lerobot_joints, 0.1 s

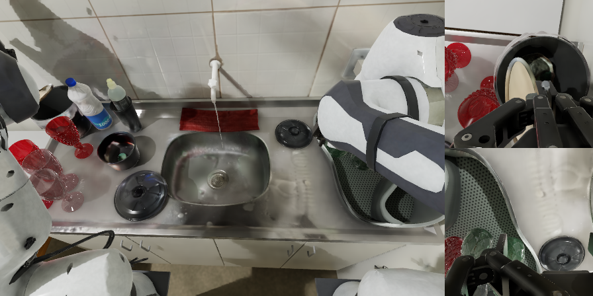R joints -7 -38 18 -159 10 127 14, 352 -249 381, 9 -2 -100, 25 97 0, 88. L joints 18 34 24 -74 -10 108 122, 592 734 413, 0 9 -100, 99 11 1, 7. Camera 2 -1 914, 55 8 -83, 4 -100 -7
{"right_j1.pos": -7.0, "right_j2.pos": -37.8, "right_j3.pos": 17.5, "right_j4.pos": -159.2, "right_j5.pos": 10.0, "right_j6.pos": 127.1, "right_j7.pos": 14.3, "right_grip.pos": 100, "left_j1.pos": 17.5, "left_j2.pos": 34.4, "left_j3.pos": 24.3, "left_j4.pos": -73.5, "left_j5.pos": -9.7, "left_j6.pos": 108.0, "left_j7.pos": 121.8, "left_grip.pos": 7}

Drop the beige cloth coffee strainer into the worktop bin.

{"right_j1.pos": -7.0, "right_j2.pos": -37.8, "right_j3.pos": 17.5, "right_j4.pos": -159.2, "right_j5.pos": 10.0, "right_j6.pos": 127.1, "right_j7.pos": 14.3, "right_grip.pos": 100, "left_j1.pos": 18.8, "left_j2.pos": 37.7, "left_j3.pos": 23.6, "left_j4.pos": -68.1, "left_j5.pos": -10.4, "left_j6.pos": 105.9, "left_j7.pos": 121.6, "left_grip.pos": 0}
